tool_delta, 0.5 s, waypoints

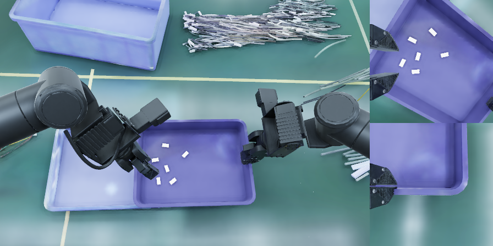R 217 770 243, -13 99 0, 99 13 3, 4. L -61 710 201, 32 95 0, 56 -19 -80, 39. Camera 872, 4 91 42, 100 -4 0

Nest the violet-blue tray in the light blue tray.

R497312526500499500496 L380374441515477507501
